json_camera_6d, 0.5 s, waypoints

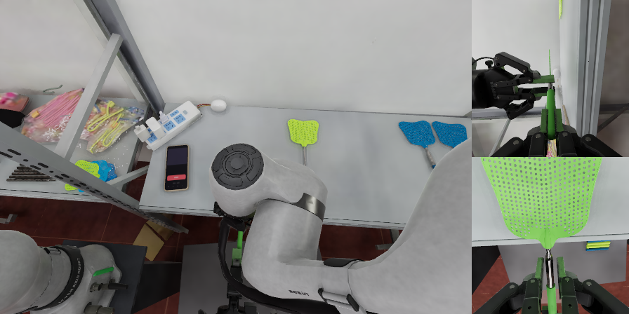R 16 158 590, 4 43 90, 100 5 -7, 21. L 3 248 553, 7 -90 42, 2 43 90, 12. Camera 659, -3 -43 -90
{"right": {"position": [0.016, 0.158, 0.590], "rotation": [0.070, -0.900, 0.430, 0.997, 0.047, -0.065], "gripper": 0.021}, "left": {"position": [0.003, 0.248, 0.553], "rotation": [0.997, 0.054, -0.050, 0.022, 0.427, 0.904], "gripper": 0.012}}

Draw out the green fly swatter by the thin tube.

{"right": {"position": [0.016, 0.147, 0.607], "rotation": [0.070, -0.900, 0.429, 0.997, 0.047, -0.063], "gripper": 0.020}, "left": {"position": [0.003, 0.248, 0.554], "rotation": [0.997, 0.052, -0.051, 0.024, 0.426, 0.905], "gripper": 0.000}}
